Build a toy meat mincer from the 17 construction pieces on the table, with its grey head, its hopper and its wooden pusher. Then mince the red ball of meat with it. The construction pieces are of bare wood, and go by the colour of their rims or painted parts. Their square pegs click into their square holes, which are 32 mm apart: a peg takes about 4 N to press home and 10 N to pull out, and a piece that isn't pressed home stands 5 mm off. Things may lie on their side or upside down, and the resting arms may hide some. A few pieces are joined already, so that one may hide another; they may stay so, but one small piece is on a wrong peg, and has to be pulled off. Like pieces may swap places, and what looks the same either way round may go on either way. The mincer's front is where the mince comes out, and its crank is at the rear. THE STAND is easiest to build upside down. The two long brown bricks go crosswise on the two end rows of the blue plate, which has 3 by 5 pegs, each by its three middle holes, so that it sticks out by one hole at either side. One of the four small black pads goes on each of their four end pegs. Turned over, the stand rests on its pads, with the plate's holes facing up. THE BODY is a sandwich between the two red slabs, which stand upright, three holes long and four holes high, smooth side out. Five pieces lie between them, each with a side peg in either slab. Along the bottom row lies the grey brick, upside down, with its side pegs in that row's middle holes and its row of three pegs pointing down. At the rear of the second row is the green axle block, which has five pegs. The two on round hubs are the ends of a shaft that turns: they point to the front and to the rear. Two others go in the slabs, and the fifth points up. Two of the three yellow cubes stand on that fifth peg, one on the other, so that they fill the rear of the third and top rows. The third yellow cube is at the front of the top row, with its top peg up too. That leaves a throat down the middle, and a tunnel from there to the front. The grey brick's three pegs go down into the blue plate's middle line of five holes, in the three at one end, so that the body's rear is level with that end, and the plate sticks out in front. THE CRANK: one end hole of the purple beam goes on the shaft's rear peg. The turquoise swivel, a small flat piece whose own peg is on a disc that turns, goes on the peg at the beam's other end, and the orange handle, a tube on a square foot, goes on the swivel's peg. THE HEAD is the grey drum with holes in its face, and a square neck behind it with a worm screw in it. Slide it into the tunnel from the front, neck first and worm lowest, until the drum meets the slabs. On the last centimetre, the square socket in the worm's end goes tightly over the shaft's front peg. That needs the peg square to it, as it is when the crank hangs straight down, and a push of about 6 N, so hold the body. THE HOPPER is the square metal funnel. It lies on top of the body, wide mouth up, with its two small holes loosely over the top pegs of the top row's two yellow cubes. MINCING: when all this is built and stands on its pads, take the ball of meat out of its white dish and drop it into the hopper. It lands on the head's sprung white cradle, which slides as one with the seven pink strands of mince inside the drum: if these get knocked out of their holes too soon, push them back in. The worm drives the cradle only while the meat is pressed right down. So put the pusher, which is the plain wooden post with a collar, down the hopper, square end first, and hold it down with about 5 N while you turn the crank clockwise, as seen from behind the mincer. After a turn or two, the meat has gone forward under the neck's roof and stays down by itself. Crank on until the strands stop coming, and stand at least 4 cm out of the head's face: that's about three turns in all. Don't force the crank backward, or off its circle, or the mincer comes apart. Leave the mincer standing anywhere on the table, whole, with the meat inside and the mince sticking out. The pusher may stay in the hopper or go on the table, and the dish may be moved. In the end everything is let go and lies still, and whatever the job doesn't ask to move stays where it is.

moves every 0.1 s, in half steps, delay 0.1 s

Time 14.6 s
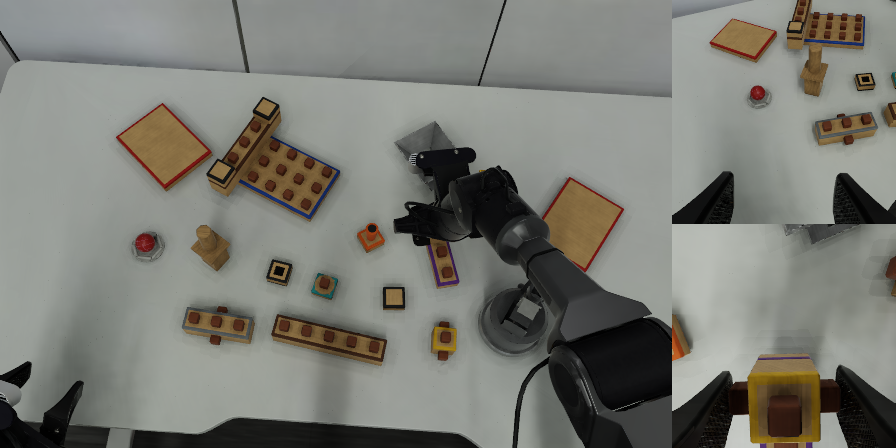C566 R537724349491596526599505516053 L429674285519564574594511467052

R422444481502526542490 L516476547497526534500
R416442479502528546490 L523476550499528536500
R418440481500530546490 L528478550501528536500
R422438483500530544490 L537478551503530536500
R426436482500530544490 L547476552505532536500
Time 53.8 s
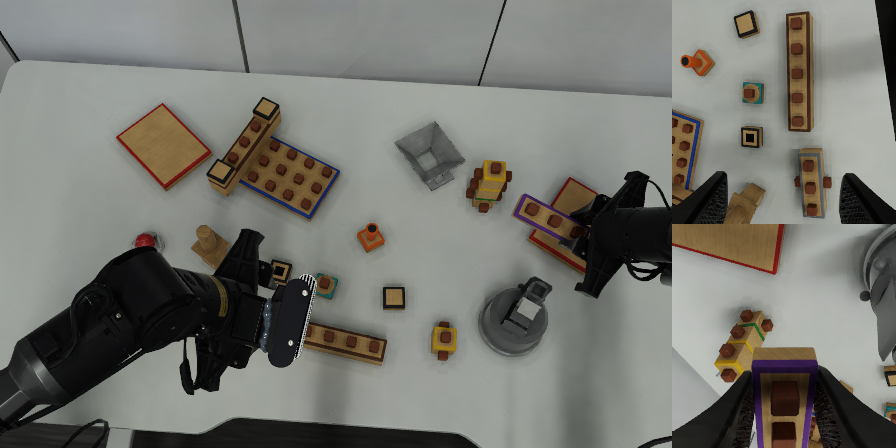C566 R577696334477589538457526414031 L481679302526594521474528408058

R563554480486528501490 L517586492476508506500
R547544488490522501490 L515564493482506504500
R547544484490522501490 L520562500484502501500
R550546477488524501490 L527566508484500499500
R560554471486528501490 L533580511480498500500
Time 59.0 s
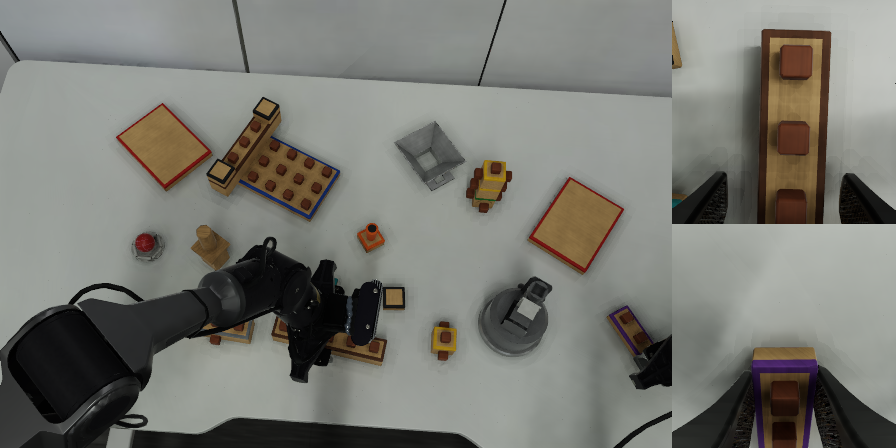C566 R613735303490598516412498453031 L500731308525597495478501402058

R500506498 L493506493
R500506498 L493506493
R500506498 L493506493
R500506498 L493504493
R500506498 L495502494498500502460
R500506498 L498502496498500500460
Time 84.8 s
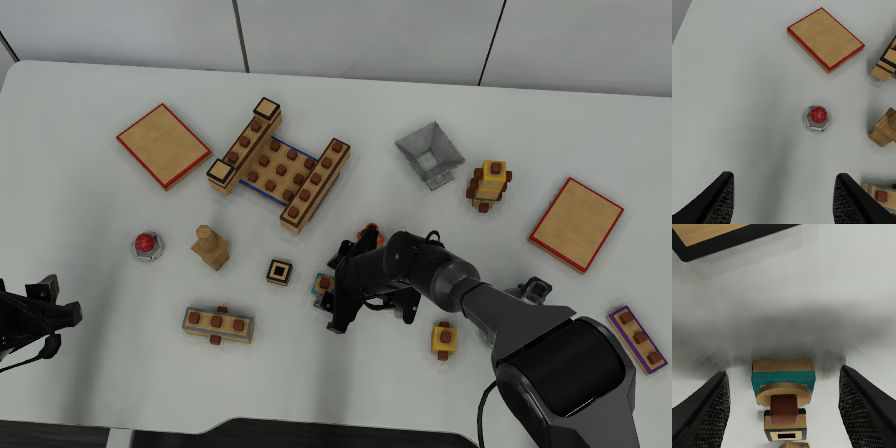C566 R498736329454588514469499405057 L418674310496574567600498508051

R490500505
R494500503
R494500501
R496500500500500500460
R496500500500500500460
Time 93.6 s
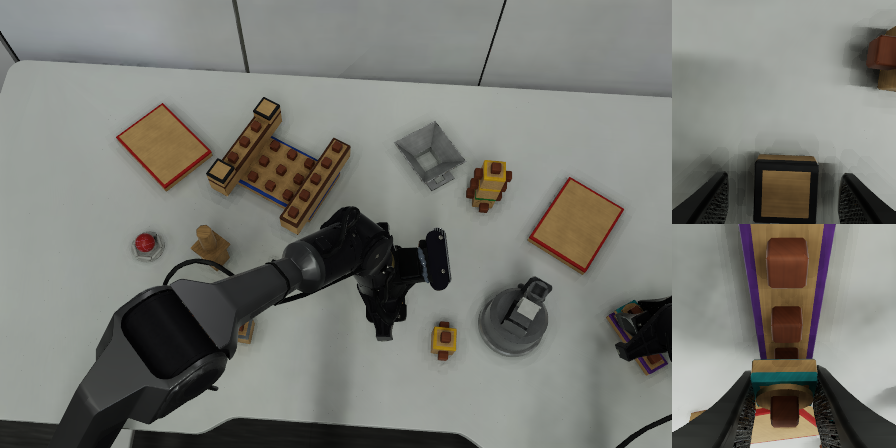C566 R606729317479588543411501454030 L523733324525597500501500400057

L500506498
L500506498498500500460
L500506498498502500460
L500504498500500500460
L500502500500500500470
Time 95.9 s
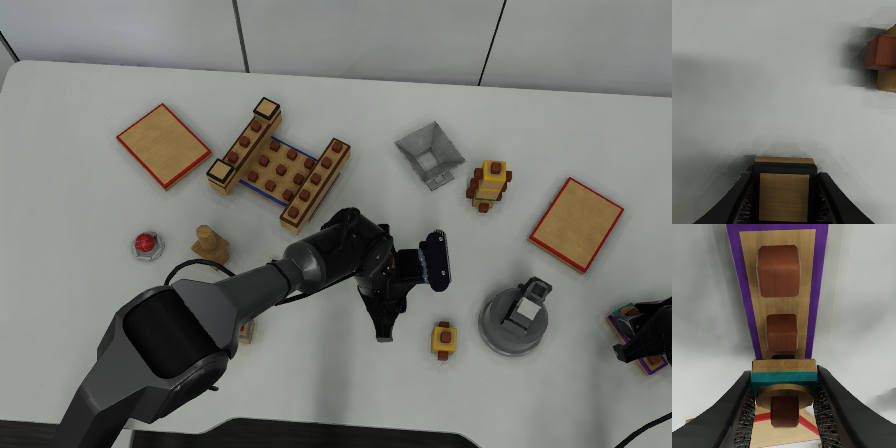C566 R605730316478588542411499454031 L523734324525597500501499400031

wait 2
R500508498
R497516494498498500490
R497514494
R497518492
R497522490496498500490
R497524488
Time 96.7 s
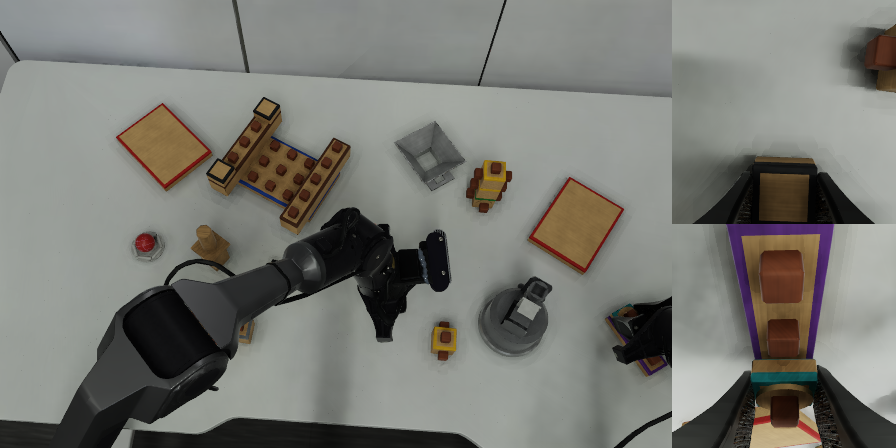C566 R605731316477588542412499453031 L523734324525597500501499400031

R495528486
R495530484494500499490
R494530482494500499490
R492530483492500501490
R494530482492500501490
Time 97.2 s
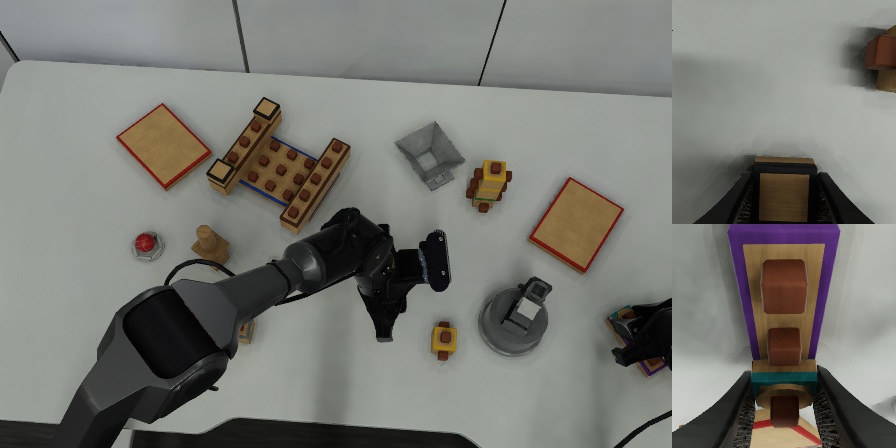C566 R605732316477588542412500452030 L523734324525597500501499400031

R494528482492500501490
R494528482492500501490
R494528482492500501490
R493528485492500501490
R493528485492500501490
R493528485492500501490
R497510492496500500490
R500494502502500500490
R500496502500500500521
R500498502500500498521
R500498500500500498518
R500498502
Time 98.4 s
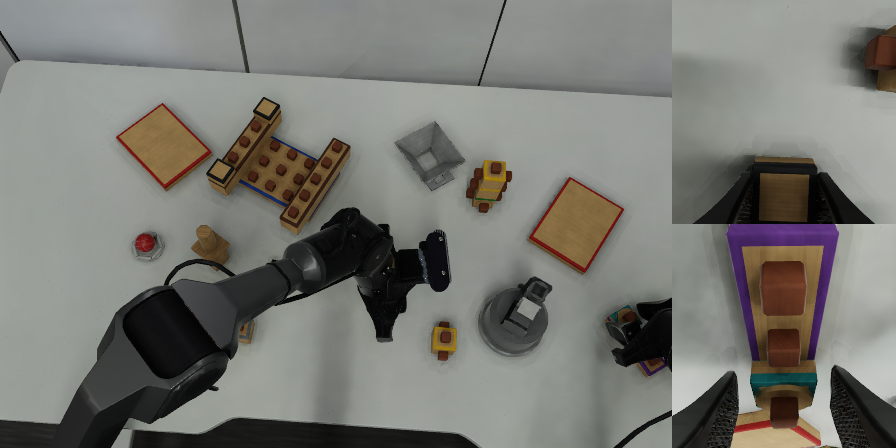C566 R605732316477588542412499452049 L523734324525597500501499400031

hold
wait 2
R506474495 L500482500
R509450489502498498500 L500466500
R497430490505488492500 L491438515502490500490
R486420495511476487500 L485412529502480498490
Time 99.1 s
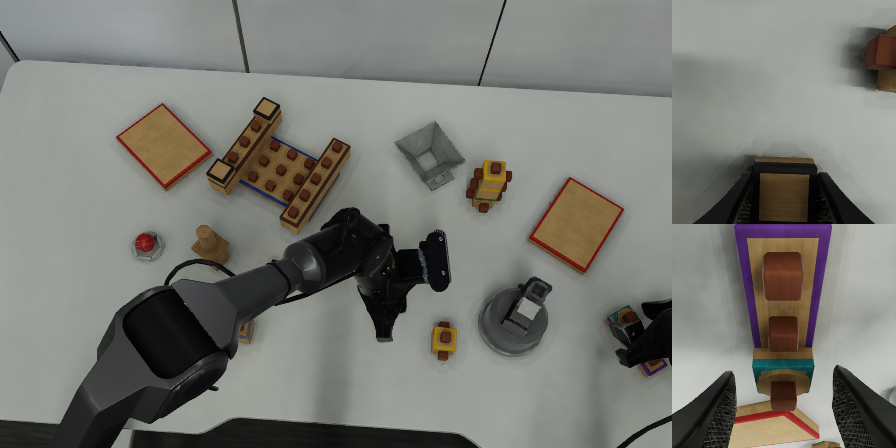C566 R605727315478588542413502451050 L523733324525597500502499400031

R474424502512468481500 L475398552506468495490
R468430505514464477500 L468398569507460493490
R462436505516462475500 L457412578507454491490
R460438506516460475500 L453420578507452493490
R458442502516460475500 L448426573505452493490
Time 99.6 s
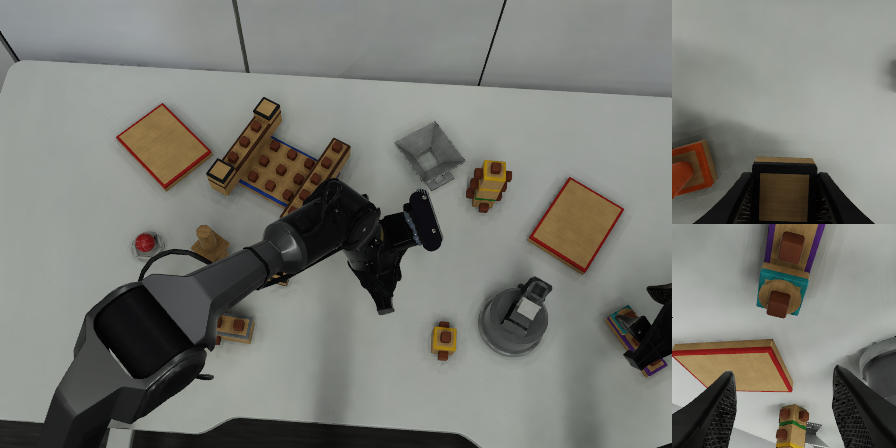C566 R601714316482587546425518436050 L519721332526596506524500403031

R455446496514460475500 L446430569505452493490
R455448494514460475500 L441436561504452496490
R455450490514460475500 L437440558504452496490
R455450488514460475500 L432448552502452498490
R457450486516462473500 L428454549500452498490
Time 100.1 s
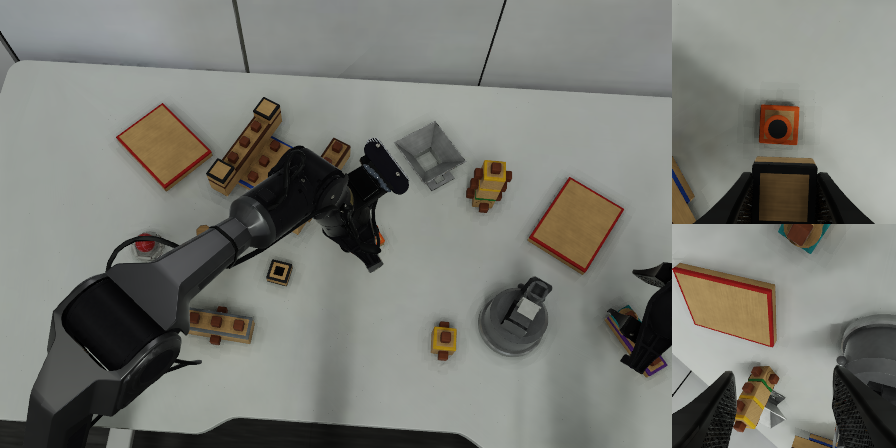C566 R593701316485584552452539422050 L508713346525595517556500417031

R456452484516462473500 L421466541496452500490
R458454482516462473500 L419474533496452502490
R458454480516462473500 L416480528494452505490
R458454478516462473500 L416482524494452505490
R460456477516464473500 L429508518496462502490
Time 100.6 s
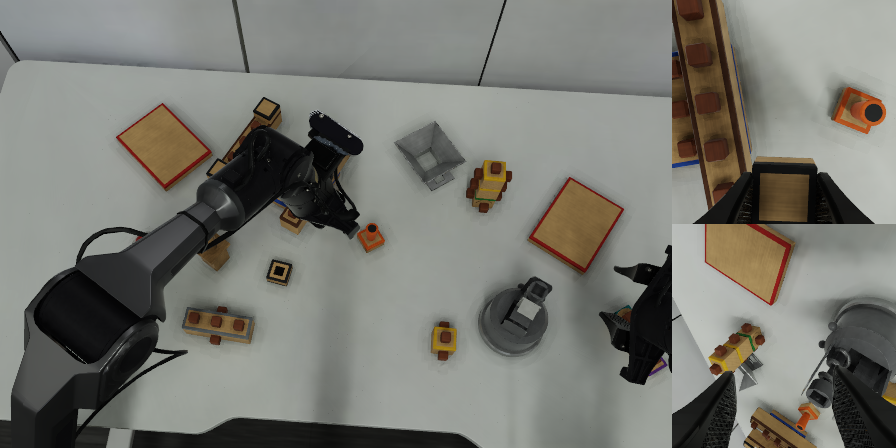C566 R585691314487581557477554419050 L496713352518596519578498437031

R464458477516466473500 L443534513498470502490
R472472480510474479500 L465530511502482502490
R474470478512474477500 L481508512504490500490
R470466475514472475500 L489492513504496500490
R467460471518468472500 L491490507
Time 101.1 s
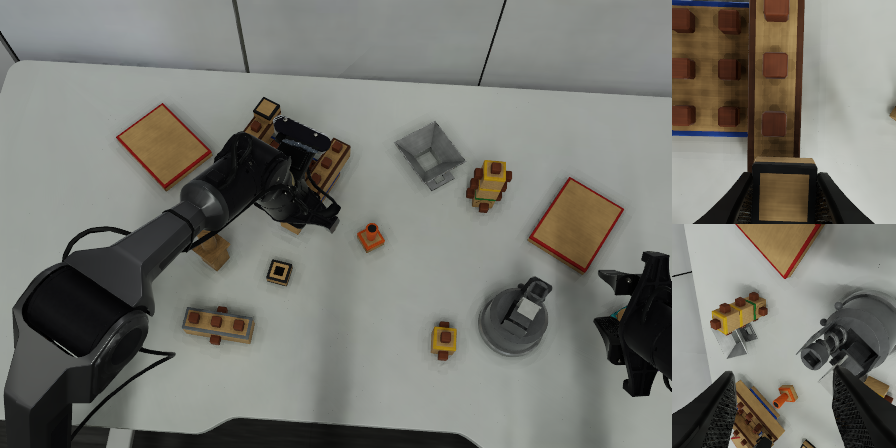C566 R579683311488577563502564423050 L488719353514597520587497450031

R467460467519466470500 L490490505
R478474476512476479500 L490490505
R480478478512478479500 L490490505
R480478478510480481500 L492490505
R480476478512480481500 L492490505
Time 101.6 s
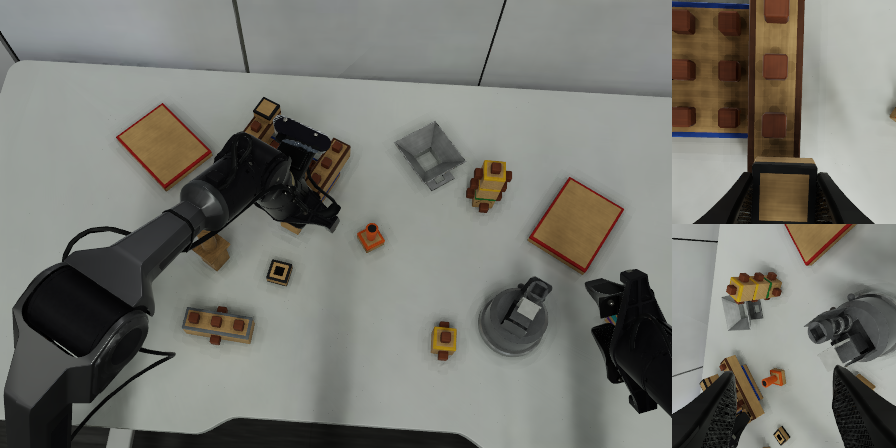C566 R574676306488571569525569433050 L488719353514597520587497450031

R486484483509484485500 L494490503
R491488485507486487500 L498492500
R491490487507488487500 L500492500
R489490485507488487500 L502492502
R491490487507488489500 L502492502
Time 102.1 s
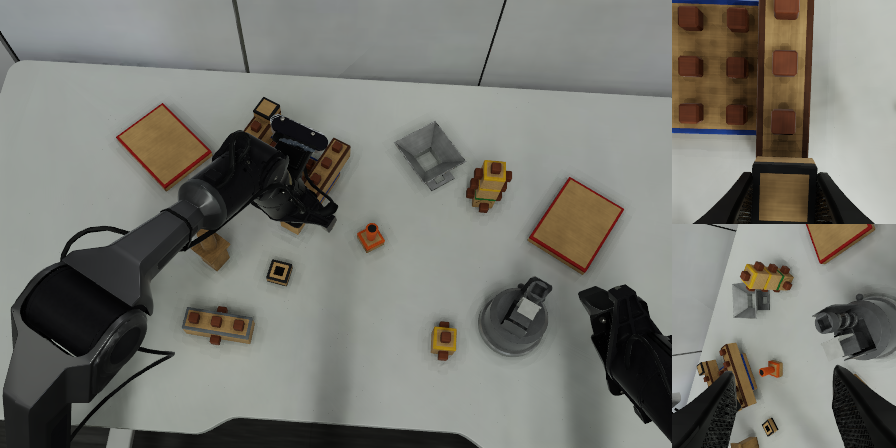C566 R571672303488568572537571440050 L486719354513597520587498451031

R493490487507490489500 L502494502
R491488487507488489500 L502494502
R493492489505490492500 L502496502
R495496492503494494500 L502498502
R498498496502496496500
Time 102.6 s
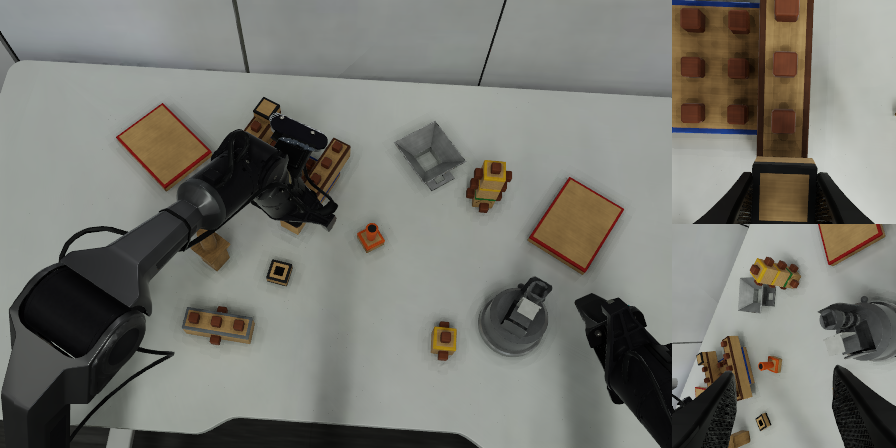C566 R570670301488565575544571445050 L486718354513597520587498451031

hold
hold
hold
L500502502
L500504502502498502490
L500504502
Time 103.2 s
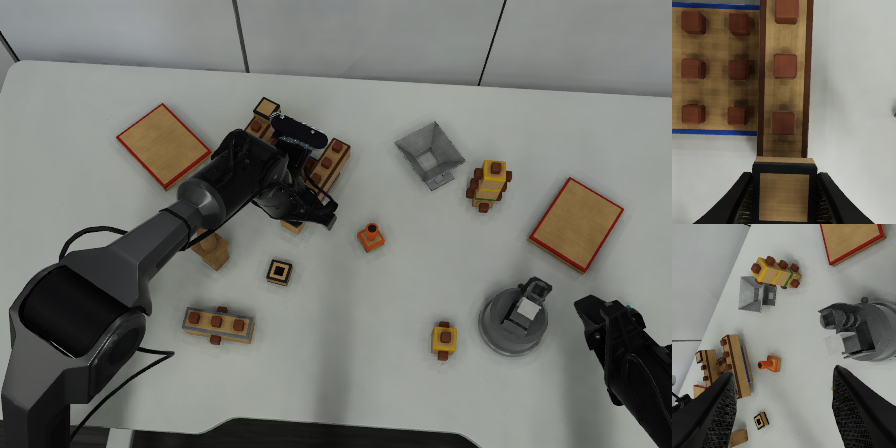C566 R570670301488565575546571446050 L486718354513597520587498451031

L500504502
L500504502
hold
L502504500
hold
hold
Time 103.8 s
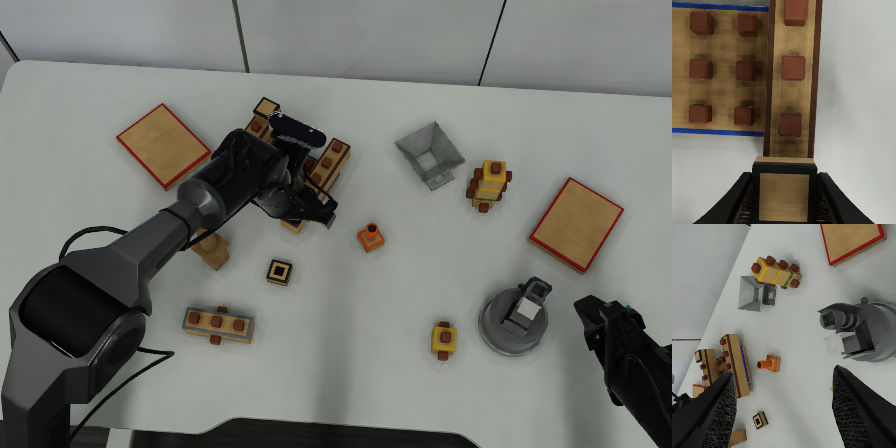C566 R570670300488565575546571446050 L486718354512597521588499452031

hold
hold
L500504498
L500504498
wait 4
L502504496498502500490
L503504494
L504502496
L502502496
hold
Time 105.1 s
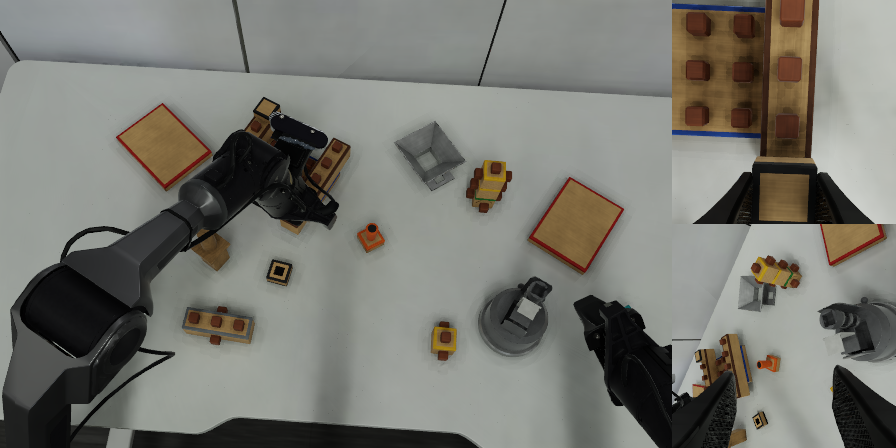C566 R570670300488565575546571446050 L486718354513597521588499452031

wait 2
L500506498
L498510498496502500490
L500512498
L500512498
L498510498
L498508498
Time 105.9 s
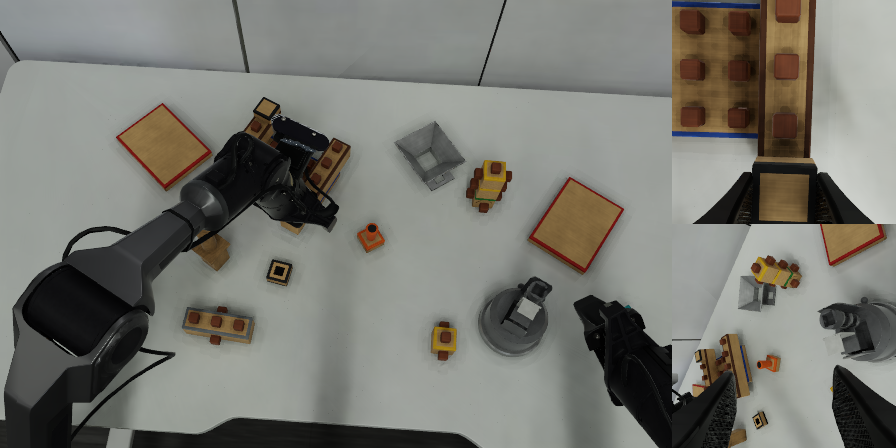C566 R570670300488565575546571446050 L486719354512597521587499451031

L498506498
L498504496
L498502498
L498502498
hold
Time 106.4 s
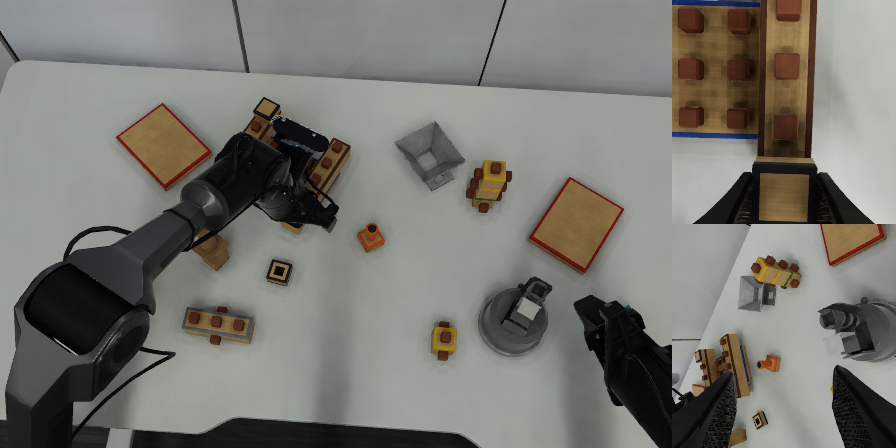C566 R570670300488565575546571446050 L486720354513597520587499451031

hold
L498502498
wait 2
L495510494496500502490
L495520490494500505490
L493528489494500505490
L493532487492498505490
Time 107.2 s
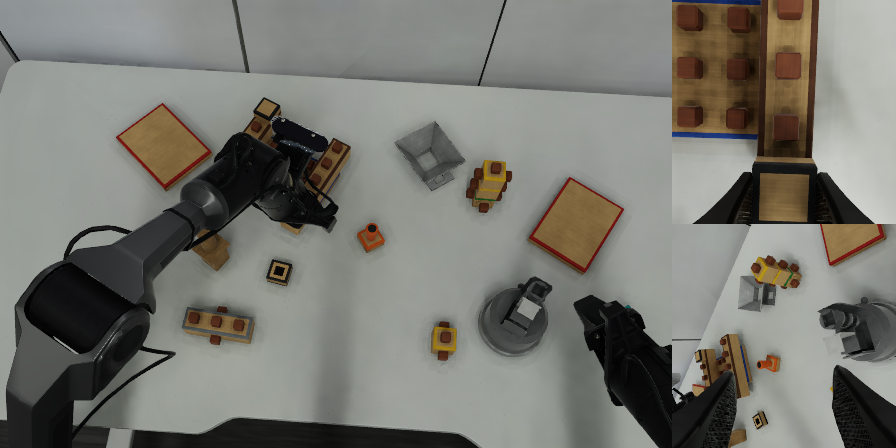C566 R570670300488565575546571446050 L486720354513597520587499451031

L493532487492500505490
L491538485493500507490
L488542483491500507490
L488544481491500507490
L488544479489500507490
L486550477489500509490
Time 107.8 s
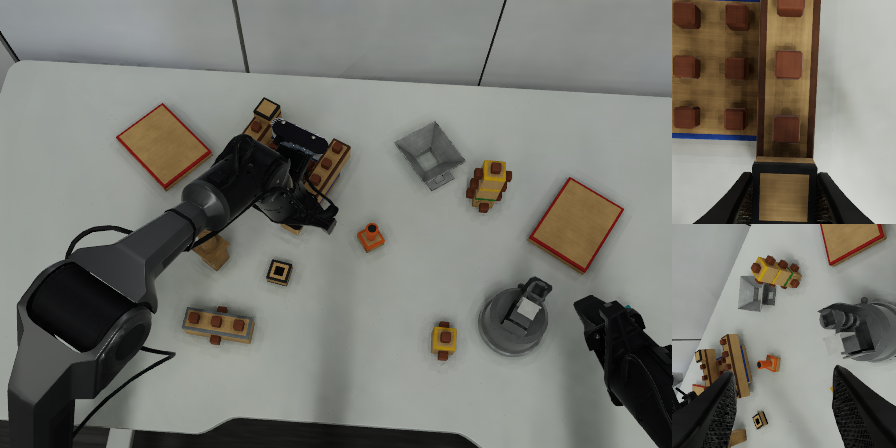C566 R570670300488565575546571446050 L486722354513597520587499451031

L484554475487500509490
L484556475487500509490
L484554475487500509490
L486554475487500509490
L484554475487500509490
L484554475487500509490
L484554475487500509490
L484554475487500509490
L484554475487500509490
L484554475487500509490
L488538483491500507490
L493522489494500505490
L497508494498500502490
L500494500500500500490
L500496500500500500521
L500498500500500500521
L500498500500500500518
L502498504
L502498504
L500496504
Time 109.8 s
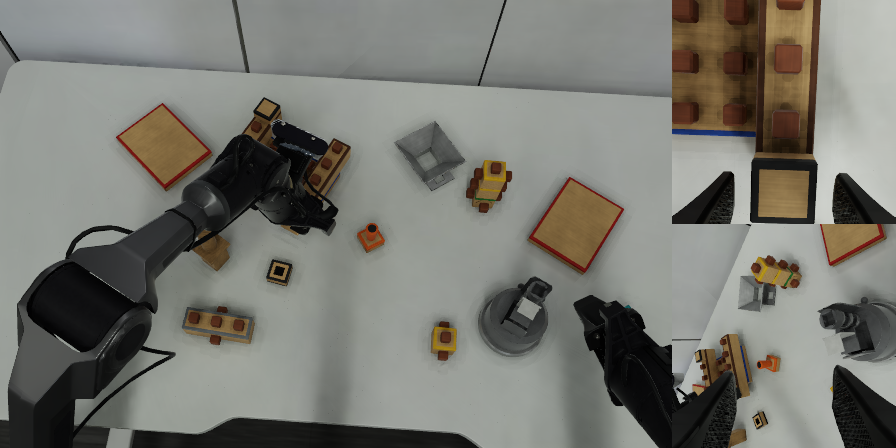C566 R570670300488565575546571446050 L486722353512598518587499451051

L502494504
R492500521495488490507 L498470500
R484498542490476483507 L494448499
R479494552490470479500 L474428500506496497500
R481496554492470479500 L458416504509492493500
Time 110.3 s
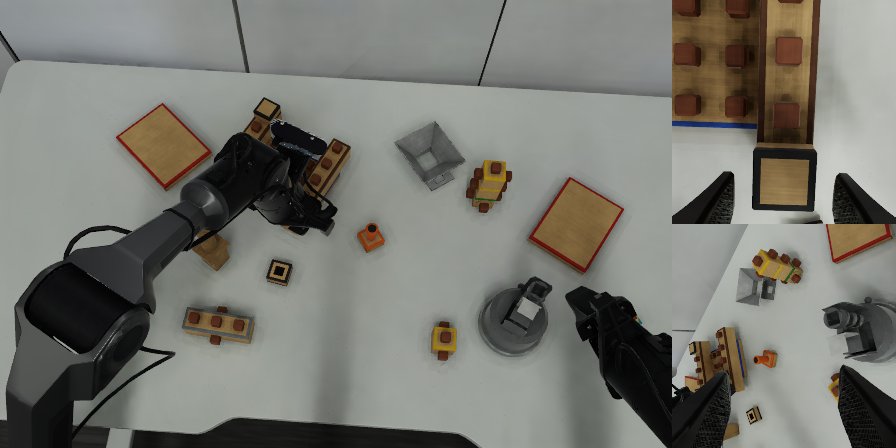C566 R567669305485568571555566449057 L485718352512598518587499451051

R480500550492472479500 L446418505511488493500
R478504548492472481500 L436428498509488493500
R476506550492472481500 L433436492508488495500
R476508548492472481500 L433438492508488495500
R474510548494472480500 L433438488510486495500
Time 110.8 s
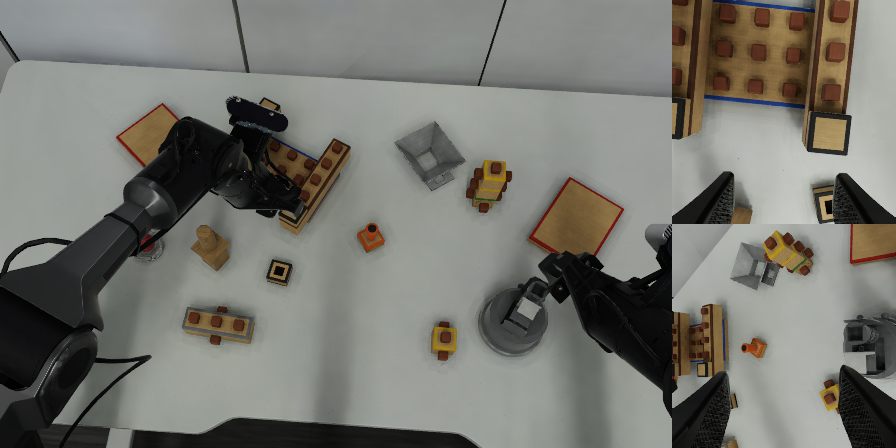C566 R563671313481574564570556456057 L475704353514596525590498457051

R472514549494472480500 L430440484512486495500
R472514549494474480500 L432442482512486495500
R470516549494472480500 L432444480512486495500
R468518547494472482500 L432444478514486495500
R466520547494472482500 L432446476514486495500
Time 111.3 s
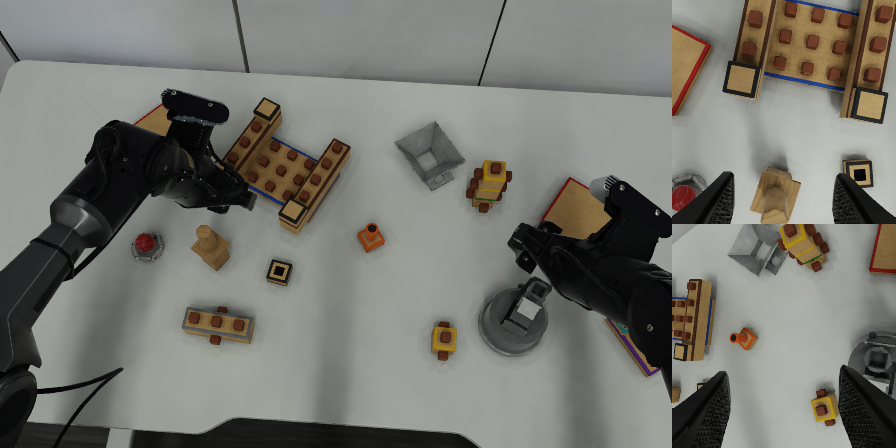C566 R556675323479580555585543470057 L459692348514594532595498467051

R464524545494472482500 L433448472514486495500
R462528546494472482500 L433450468516486495500
R462528544494472482500 L435452466516486495500
R460532542494472482500 L436456461516486495500
R458534542496472482500 L436458457518484496500
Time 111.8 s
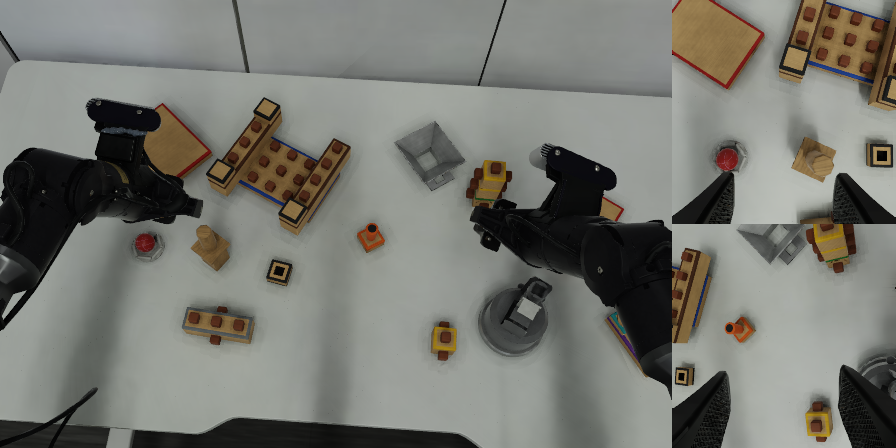C566 R549680331478585548593534483057 L446683342513591540597497476051

R457534540496472482500 L438460455518484496500
R455536538496470482500 L439464451518484496500
R455538536496470482500 L439468449518484496500
R455542534496470482500 L441472445518484498500
R453544532496472482500 L445476441518482498500
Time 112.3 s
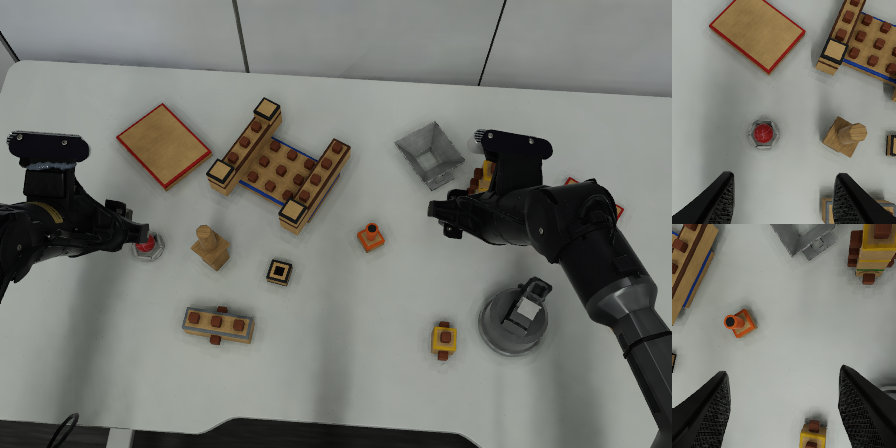C566 R539689338479589540598522503057 L432676330509586551599497488051

R450546530497472484500 L446480438520482498500
R450546528497472484500 L448484436520480498500
R450550527497470484500 L452490434520480500500
R450552525497470484500 L456496432520480502500
R450552523497470484500 L458500431520480502500
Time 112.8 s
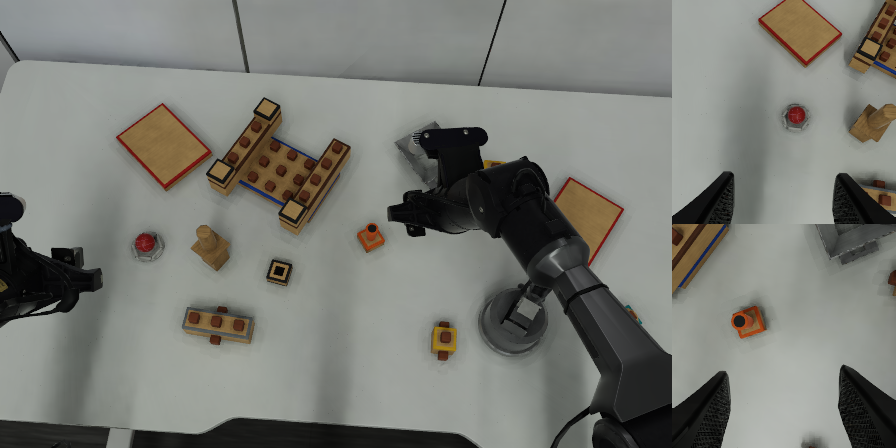C566 R529700343481593533597512522057 L422674315501579561600497502051

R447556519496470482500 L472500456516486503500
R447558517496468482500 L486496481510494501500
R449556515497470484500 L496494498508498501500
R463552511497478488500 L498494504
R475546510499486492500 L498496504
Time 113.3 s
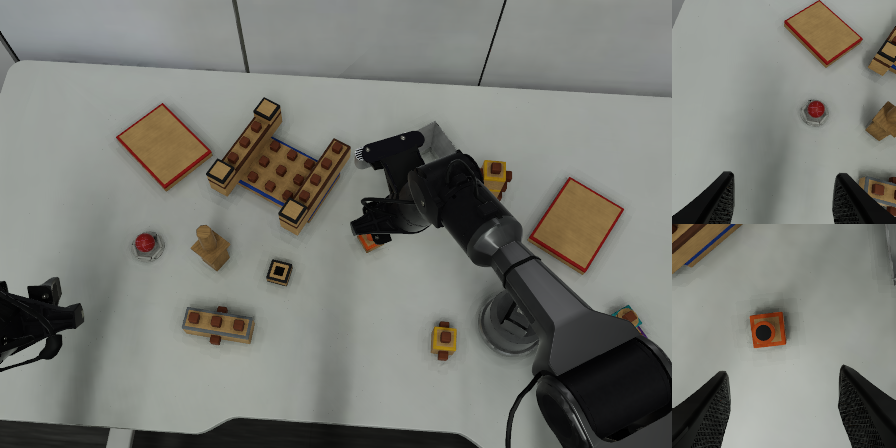C566 R520710346484595526592504539057 L418674309497576565600497507051

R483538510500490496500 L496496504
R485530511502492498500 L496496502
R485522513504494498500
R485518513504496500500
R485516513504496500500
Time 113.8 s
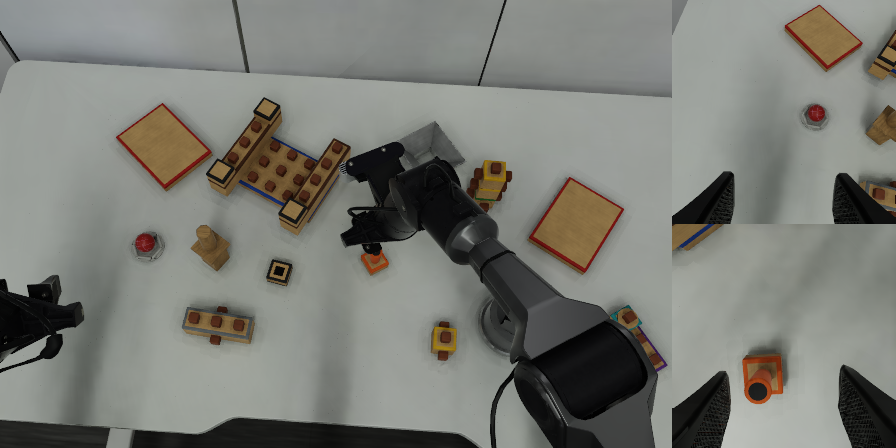C566 R517719345487596523589502545057 L418674310497575566600497507051

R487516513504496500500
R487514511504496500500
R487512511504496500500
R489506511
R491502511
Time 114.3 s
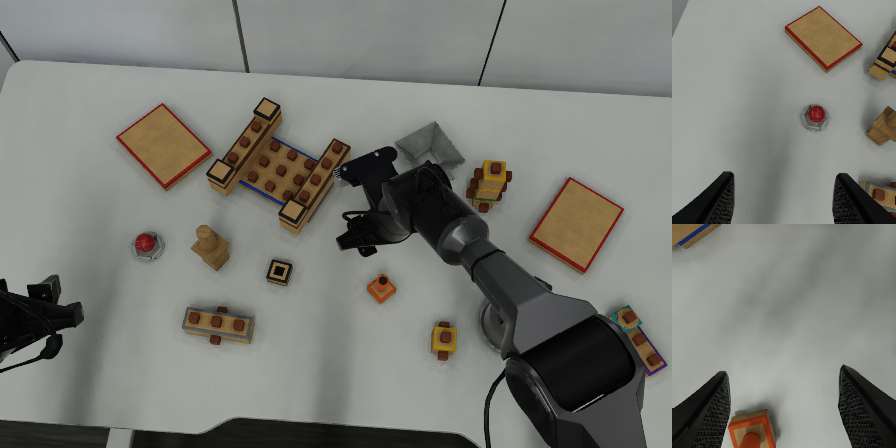C566 R516722346487597522589501546057 L418674310497575567600497507051

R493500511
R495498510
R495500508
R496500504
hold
